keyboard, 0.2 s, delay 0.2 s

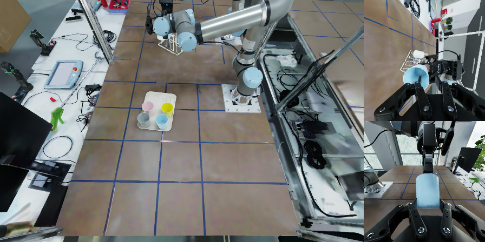R -79 624 1027, 0 48 -88, -100 1 1, 62. L -80 564 985, 0 48 88, -1 -88 48, 41. Camera 910, 3 88 48, 100 -4 0

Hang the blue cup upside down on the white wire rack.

R> d4 r5 w16 i11 e2 l2 x40 L> r15 s27 z40
